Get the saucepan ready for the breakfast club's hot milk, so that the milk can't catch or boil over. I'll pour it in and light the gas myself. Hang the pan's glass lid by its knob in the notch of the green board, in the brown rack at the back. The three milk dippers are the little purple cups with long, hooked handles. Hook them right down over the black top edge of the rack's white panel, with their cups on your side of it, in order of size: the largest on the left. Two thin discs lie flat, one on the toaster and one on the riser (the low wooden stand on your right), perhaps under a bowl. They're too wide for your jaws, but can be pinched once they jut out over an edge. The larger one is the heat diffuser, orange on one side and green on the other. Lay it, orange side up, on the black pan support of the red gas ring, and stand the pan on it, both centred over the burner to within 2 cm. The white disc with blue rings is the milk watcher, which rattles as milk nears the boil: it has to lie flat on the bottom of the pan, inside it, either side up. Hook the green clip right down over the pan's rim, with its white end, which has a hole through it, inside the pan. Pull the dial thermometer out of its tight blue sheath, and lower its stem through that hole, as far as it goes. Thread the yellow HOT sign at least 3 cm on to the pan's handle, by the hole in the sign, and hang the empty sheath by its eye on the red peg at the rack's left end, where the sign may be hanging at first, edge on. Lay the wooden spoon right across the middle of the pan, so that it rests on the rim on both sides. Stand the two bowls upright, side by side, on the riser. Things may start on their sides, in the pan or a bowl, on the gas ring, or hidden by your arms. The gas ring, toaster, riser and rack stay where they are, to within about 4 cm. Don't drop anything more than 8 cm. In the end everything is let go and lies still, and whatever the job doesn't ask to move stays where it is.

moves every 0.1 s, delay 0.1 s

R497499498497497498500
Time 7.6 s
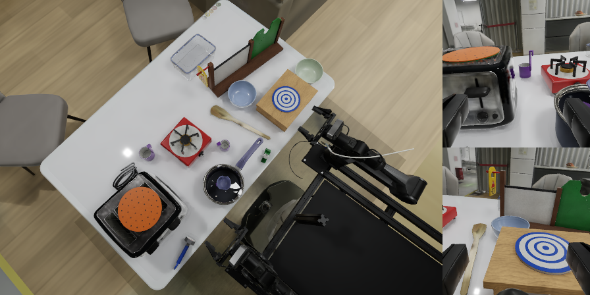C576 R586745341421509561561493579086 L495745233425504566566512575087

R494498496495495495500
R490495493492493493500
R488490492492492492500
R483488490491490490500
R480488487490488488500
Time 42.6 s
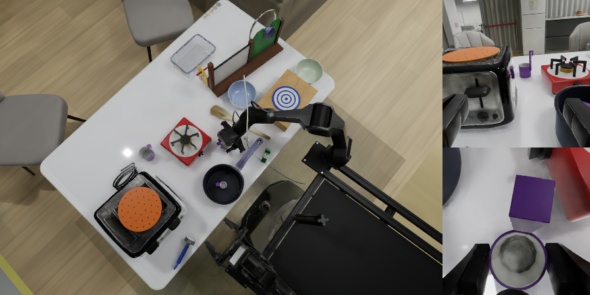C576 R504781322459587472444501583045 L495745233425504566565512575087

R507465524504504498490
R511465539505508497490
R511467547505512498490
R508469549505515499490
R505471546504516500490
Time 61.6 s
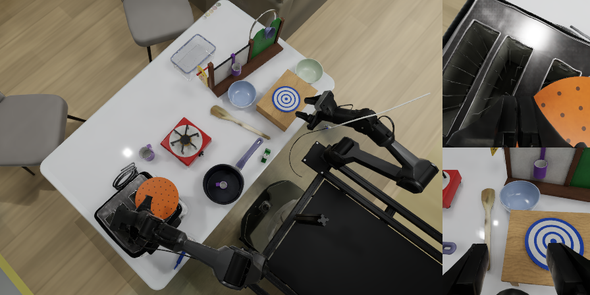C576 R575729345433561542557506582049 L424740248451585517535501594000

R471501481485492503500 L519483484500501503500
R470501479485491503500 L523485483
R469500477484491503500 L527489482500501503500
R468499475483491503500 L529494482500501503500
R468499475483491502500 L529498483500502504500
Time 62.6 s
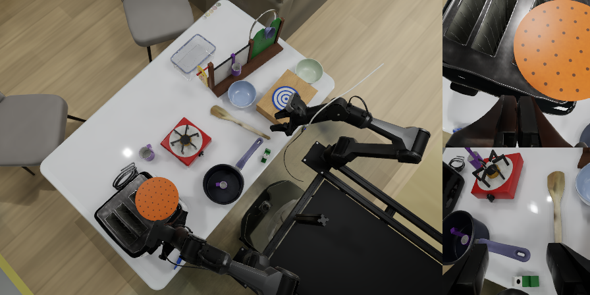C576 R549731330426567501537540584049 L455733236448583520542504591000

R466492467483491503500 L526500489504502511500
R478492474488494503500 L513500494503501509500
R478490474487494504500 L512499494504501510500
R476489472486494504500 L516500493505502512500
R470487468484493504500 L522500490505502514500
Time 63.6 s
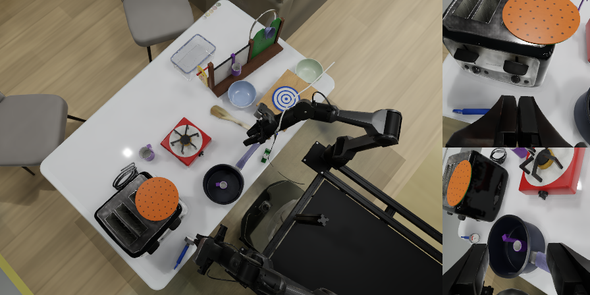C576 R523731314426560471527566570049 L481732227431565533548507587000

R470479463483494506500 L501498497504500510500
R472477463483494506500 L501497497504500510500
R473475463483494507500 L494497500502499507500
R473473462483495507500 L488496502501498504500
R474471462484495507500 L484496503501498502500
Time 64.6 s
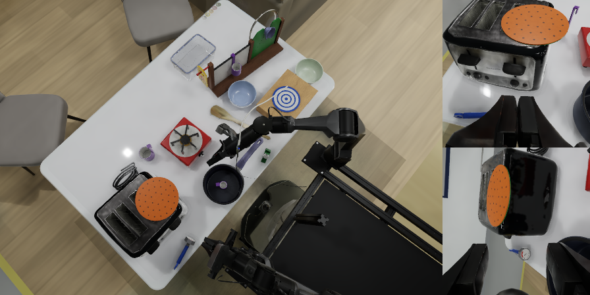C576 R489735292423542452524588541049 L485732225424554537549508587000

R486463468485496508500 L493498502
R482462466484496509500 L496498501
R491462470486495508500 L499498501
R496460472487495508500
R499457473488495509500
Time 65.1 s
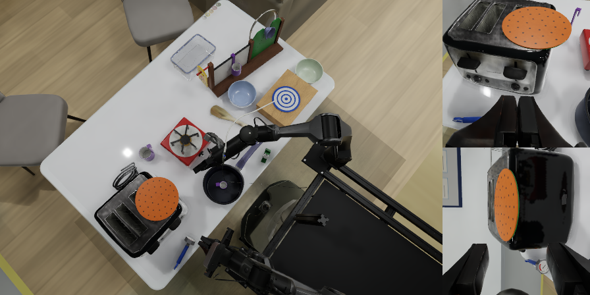C576 R478738286420536452525593528049 L484732226424554537548508587000

R499455475488495509500
R502455476489494509500
R505453477490493510500
R507451479491493510500
R509449479492493510500
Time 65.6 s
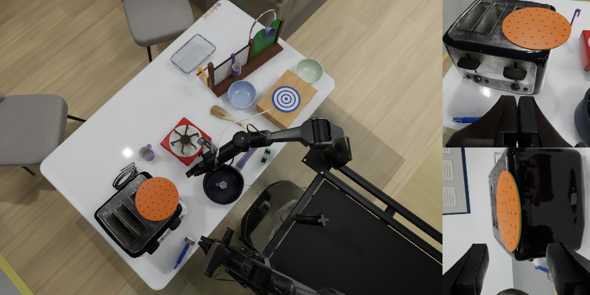C576 R472741282419532452526595519049 L484731226424554537548508587000

R510448479492493510500
R510447479492492510500
R510447480492492510500
R513446482493492510500
R515446483493492510500
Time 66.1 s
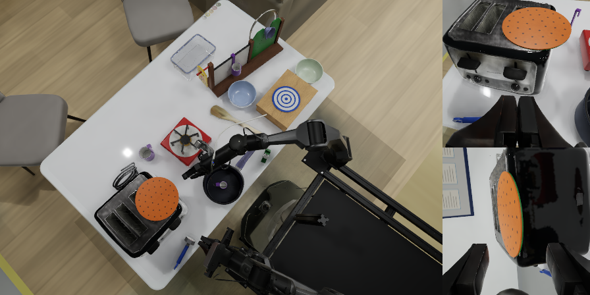C576 R469741281418531452526595517049 L484732226424554537548508587000

R517445483494492510500
R517445484494492511500
R517445484495491511500
R518445484495491511500
R518449484496491510500
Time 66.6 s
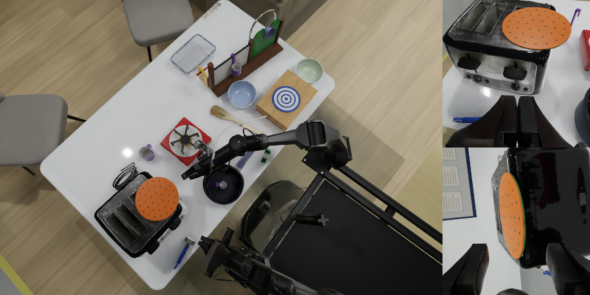C576 R469739280417529452525596514049 L484732226424554537548508587000

R516457486497492508500
R512471489497494505500
R507486493498496503500
R503496496
R501501498
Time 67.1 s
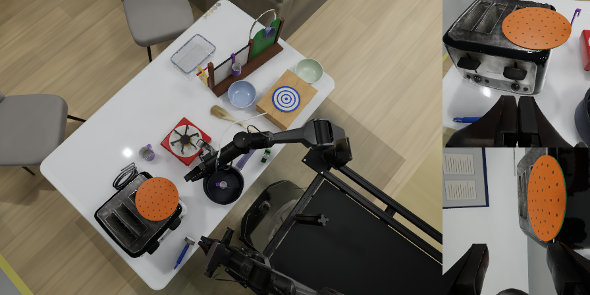C576 R472727277419520446516598513049 L484732226424554537548508587000

R500502500
R500502500
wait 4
R493509499501501498500
R486517498501502498500
R479525496502503497500
R475531497503504496500
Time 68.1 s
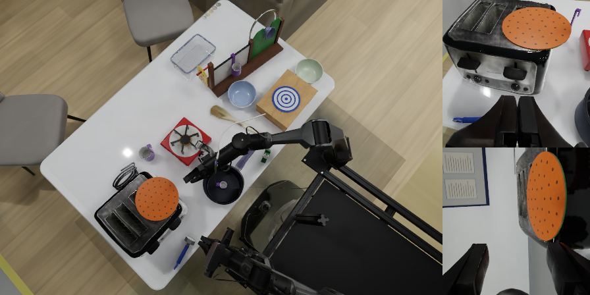C576 R471730275419521445517598512049 L484732226424554537548508587000

R473532498503505496500
R474529499503505496500
R481520501502504497500
R483514500502503498500
R483508500502503500500
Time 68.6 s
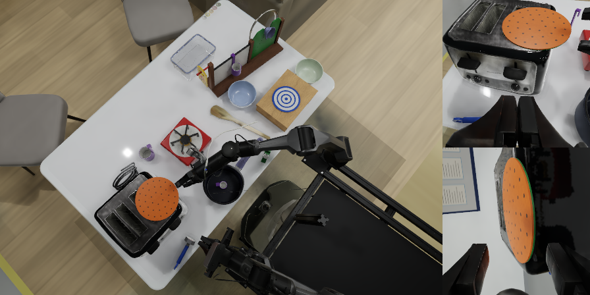C576 R462743273419527448524596513049 L484732226424554537548508587000

R484504500502503500500
R485502500502504501500
R486500501502504501500
R487498502502504501500
R488497502502504501500
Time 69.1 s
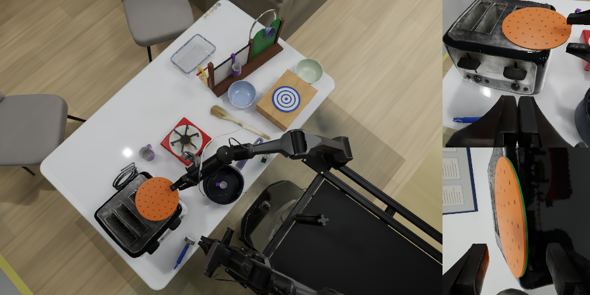C576 R457746270419528448525596514049 L484732226424554537548508587000

R489496504502504502500
R492495505501504502500
R494494507501504502500
R495493508501504502500
R495493507501504502500
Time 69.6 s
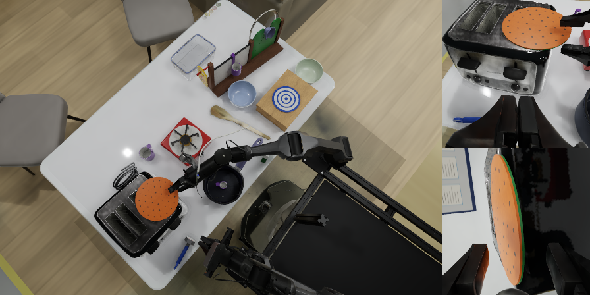C576 R456748269420529448525596514049 L484732226424554537548508587000

R495493507501504502500
R496494506501503502500
R496496506501503501500
R496497505502503501500
R497497505501503501500
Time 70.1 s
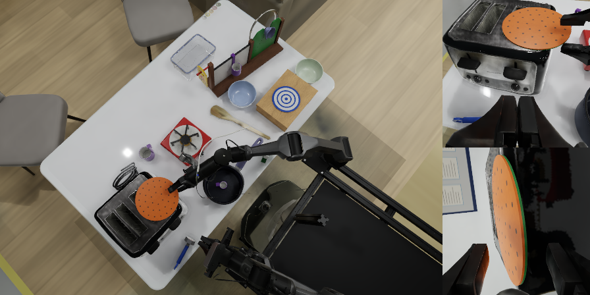C576 R456747269419529448525596514049 L484732226424554537548508587000

R497497505501502501500
R497497505
R497497505
R497497506501503501500
R497496506501503502500
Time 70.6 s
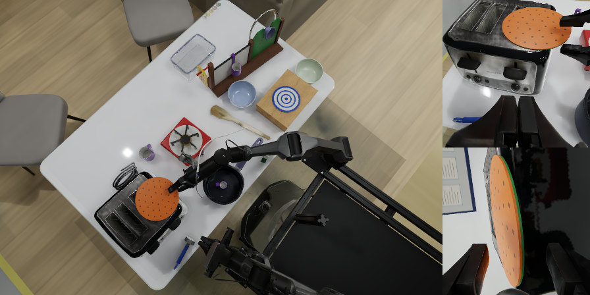C576 R456748269420529448525596514049 L484731226424554537548508587000

R497497504
R498497504
R498498504
R498498504
R498499504
R499499503
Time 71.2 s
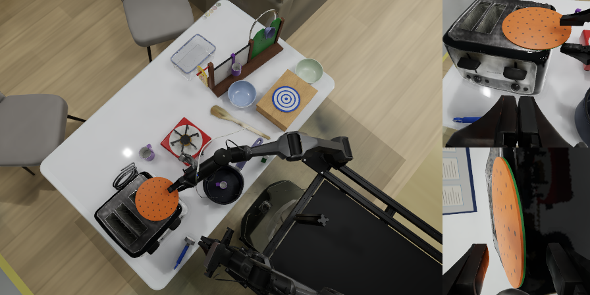C576 R455748270419528449524596514049 L484731226424554537548508587000

R500499502
hold
R500497500
R500496499
R500496500
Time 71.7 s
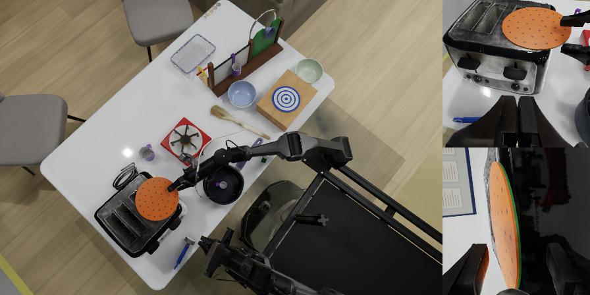C576 R455748270418529450525596514049 L484731226424554537548508587000

R500496500
R500497500
R500498500
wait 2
R500499500500500500460
R500499500500499499460
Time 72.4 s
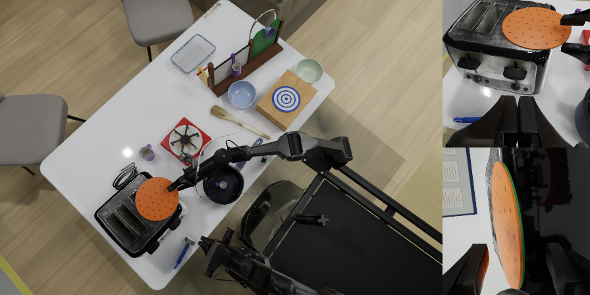C576 R455748270418528450525596514035 L484731226424554537548508587000

R500500500500499499465
R500501500500500500485
R500502500500500500495
R500502500501500500495
R500502500500500500495
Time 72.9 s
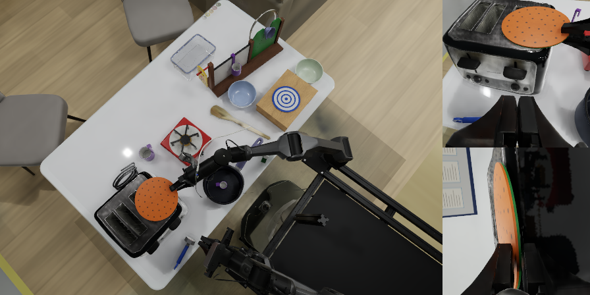C576 R455747270418528450524596514005 L484731226424554537548508587000

R500491501
R500480502500501501495
R499468504500503501495
R498458506499504503495
R499452505499503504495
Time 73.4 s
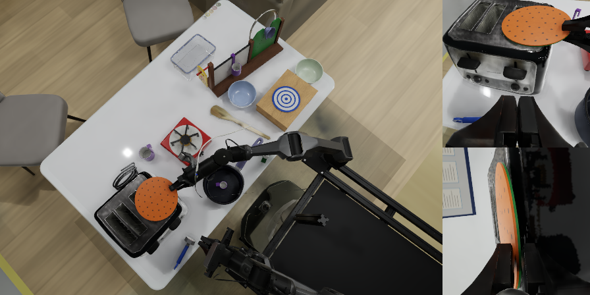C576 R455743271418530451526595515005 L484731226424554537548508587000

R499450506499504505496
R498451512499506505496
R496452519498508505497
R494453531498514506497
R492454540497519508497
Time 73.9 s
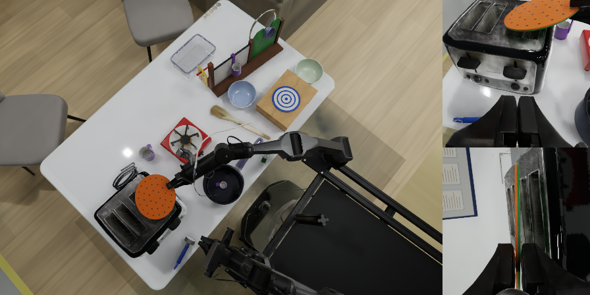C576 R455731272417531453527595514004 L484732226424554537548508587000

R491462539497518509497
R492462546496522511497
R494462552496525513497
R495464546497522513497
R498466549497522516497
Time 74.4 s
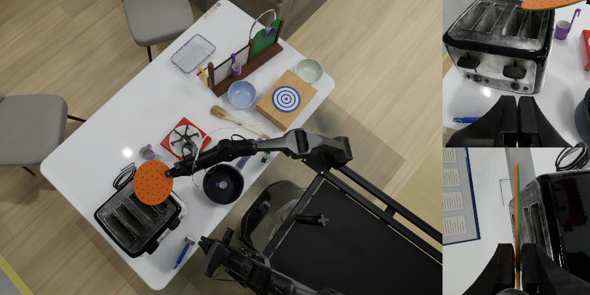C576 R454729284410531471530595507004 L484731226424554537548508587000

R502469553497522517497
R502470547498520517497
R505473549498519518497
R510477551498519519497
R513479550497518520497
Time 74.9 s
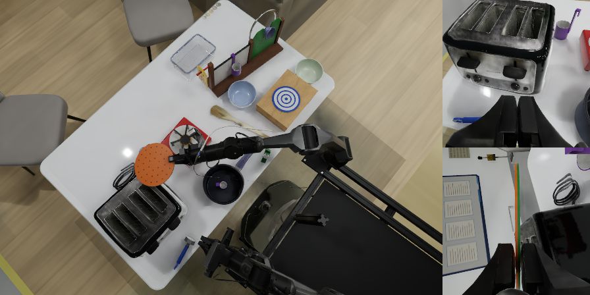C576 R456731296404526487527596499004 L484731226424554537548508587000

R515483545498514519497
R517486539501510519497
R519487535501509519497
R514481526502506518497
R514484522504504517497
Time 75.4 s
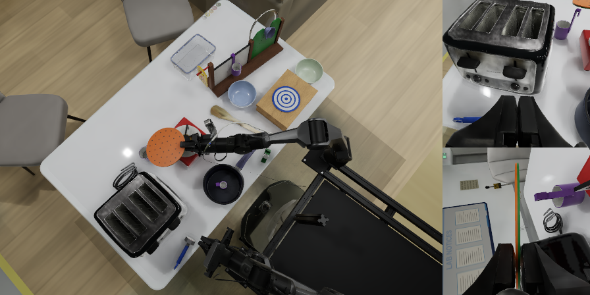C576 R465742312403523503523597489004 L484731226424554537548508587000

R515488520506503516497
R517494520507502515497
R513491516506501514497
R511489513506500514497
R509486509506499514497
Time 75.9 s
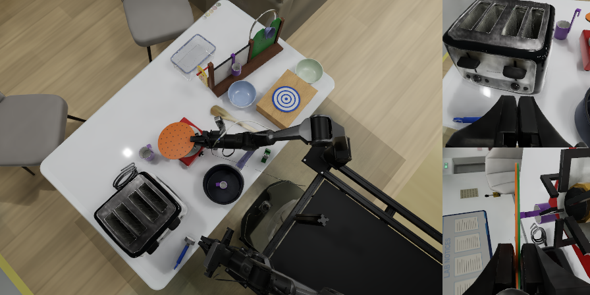C576 R472750319403524507523597490004 L484731226424554537548508587000

R508484507506498514497
R504479505505498514497
R502477504505498514497
R501477503505498514497
R501477502505498514497
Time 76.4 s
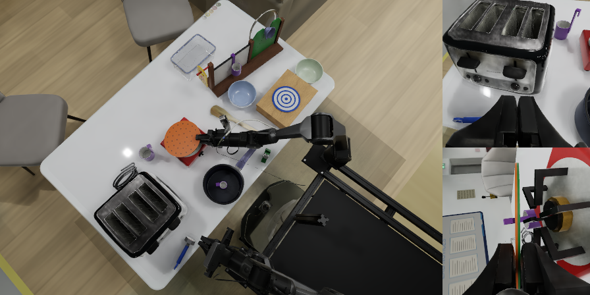C576 R477756322404525508525597493004 L484731226424554537548508587000

R501478502505498514497
R500478501504498514497
R500478501504498514497
R500480501504498513497
R499480501504498513497
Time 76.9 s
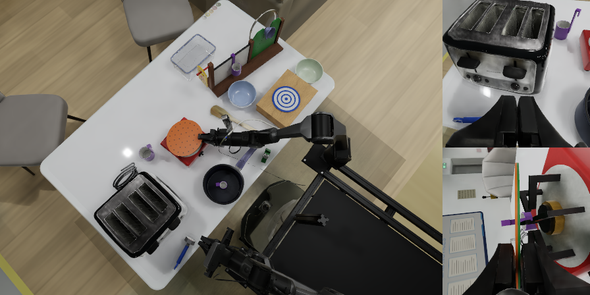C576 R479757323403524509524597494004 L484731226424554537548508587000

R498480501504498512497
R497480500503498512497
R497479499503498512497
R497479499503498512497
R497479499503498512497
R497479499503498512497
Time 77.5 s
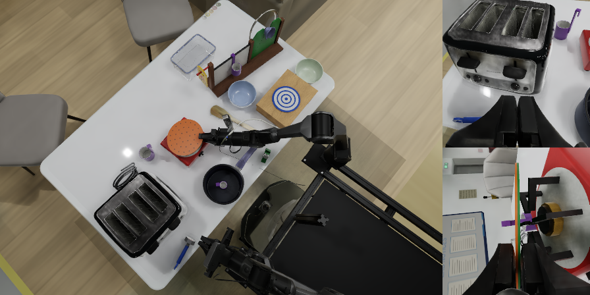C576 R479757324403524509523597495004 L484731226424554537548508587000

R496479499503498511497
R496480499502498511497
R497483499501499509497
R497487499501500507497
R498491500500500505497
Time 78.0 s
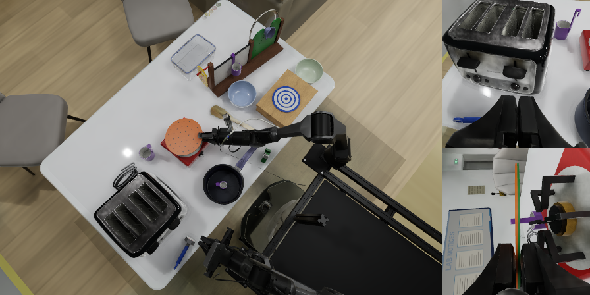C576 R478753324402516507516599497004 L484731226424554537548508587000

R499495500
R499497500
R499498500
hold
hold
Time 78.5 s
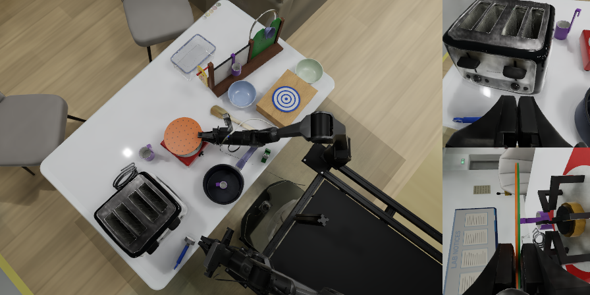C576 R478752324401514507513599497004 L484731226424554537548508587000

R499500500501499499497
R498502501501497497497
R498508501501497497497
R499514501501498497497
R500517501
R501516501
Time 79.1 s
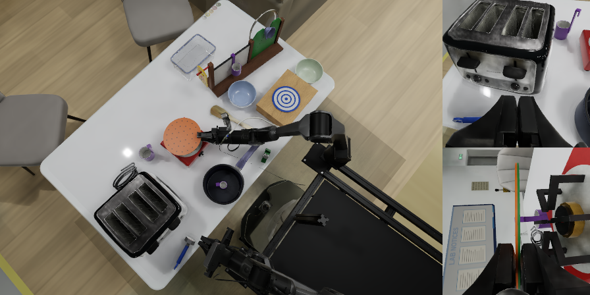C576 R477755324401516504516599499004 L484731226424554537548508587000

R501512501
R501510501
R502511501
R502512501
R502511501
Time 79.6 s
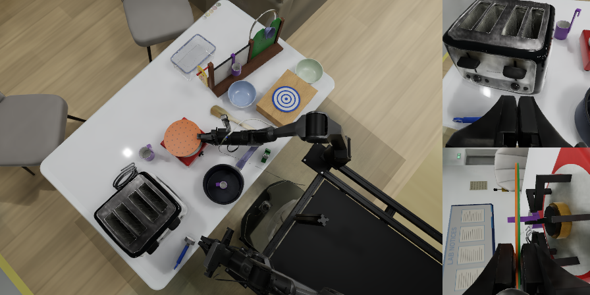C576 R477758324401515504515599499004 L484731226424554537548508587000

R502509501
R503506501
R503504501
R503503501
R503503501
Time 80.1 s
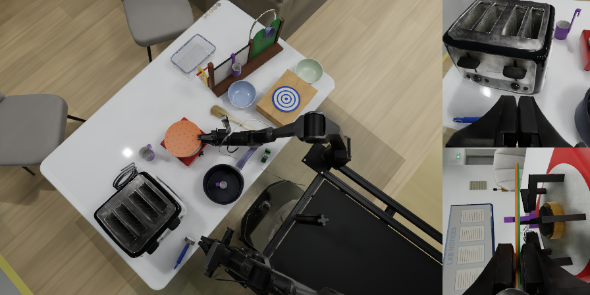C576 R477760324401515504515599498004 L484731226424554537548508587000

R503503501
R502502501
hold
hold
hold
hold
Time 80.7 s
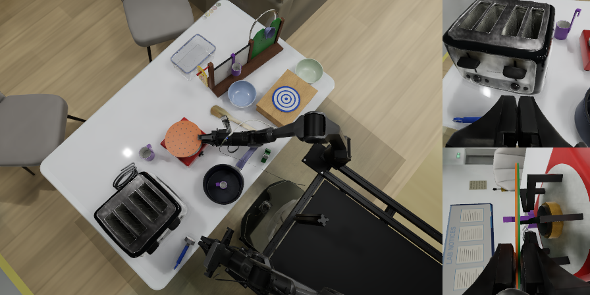C576 R477760324401515504515599499004 L484731226424554537548508587000

hold
R501501501500501500540
R500501501500501500540
R500502501500500500540
R500504500499500499528
R500504499499500499514
R500504499499500499505
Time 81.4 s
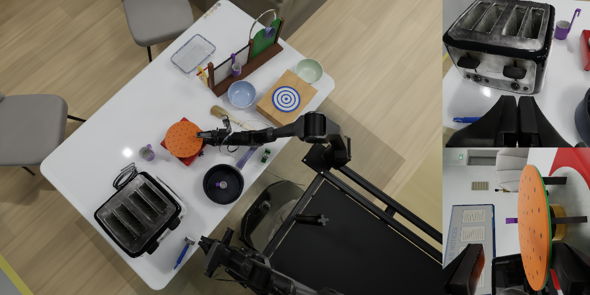C576 R477759324401514505514599500061 L484731226424554537548508587000

R500504499
R500504499
R500504499
R500504499
R500504499
R500503499
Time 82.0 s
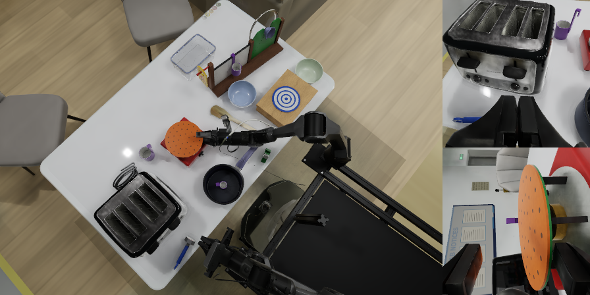C576 R477759324401514505514599499061 L484731226424554537548508587000

R500503499
R500503499
R500503500
R500503500
R500503500
R500502500
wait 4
L496498512502501494540
L492497525505502487540
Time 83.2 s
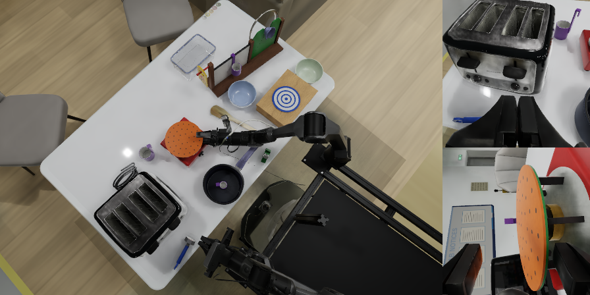C576 R477760324401515505514599499061 L484731227425554538549507587010

R507503499500500498500 L487496535507501483538
R513506498500500497500 L485498539506500481518
R515507498500500497500 L488500534505500484505
R515501499 L488500533503499486500
R515495499501499500500 L489499535502498487500
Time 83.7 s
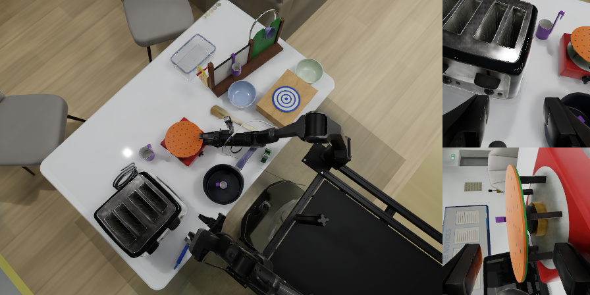C576 R482764324402520505520598498061 L478728241438565544550490586048

R515492499 L488498536502497487500
R518491498 L487497536502496489500
R522491499 L487496536501495491500
R524492500 L488495535501495492500
R521485508506501503500 L488494534501494494500
